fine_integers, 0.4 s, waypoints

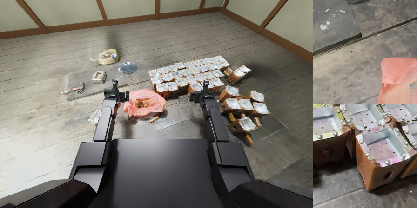R 603 -272 252, 83 -10 -54, -4 -99 12, 99. L 605 271 258, 85 10 -52, 2 -99 -15, 99. Base. Camera 216 25 769, 50 -1 -87, 0 -100 1
60344,-27159,25213,26506,379,14333,9888,60460,27140,25819,-26183,799,-14601,9910,0,0,0

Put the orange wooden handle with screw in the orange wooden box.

60343,-27226,25226,26509,361,14336,9888,60445,27098,25888,-26198,803,-14599,9909,1862,748,0
